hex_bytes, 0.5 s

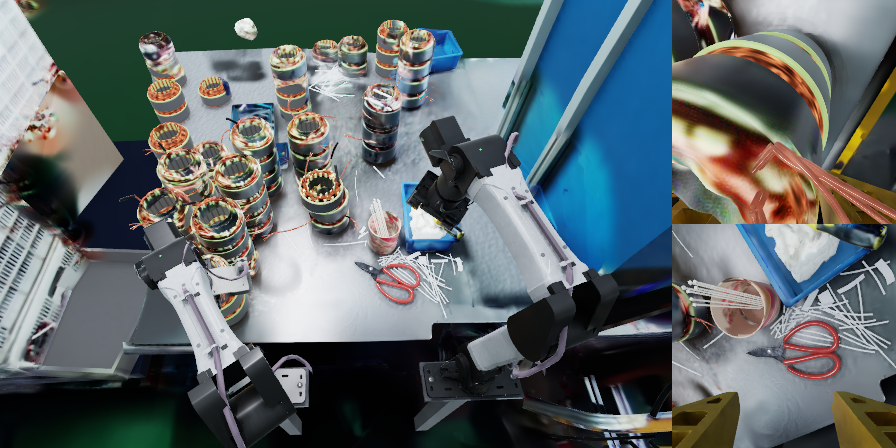R 178 639 469, -7 95 31, 81 23 -54, 46. L -290 743 334, -9 97 21, 29 23 -93, 32. Camera 898, -2 82 57, 100 3 0

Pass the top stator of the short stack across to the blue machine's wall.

8037FB7FC8008008008277B67E55D09287F8821FFF
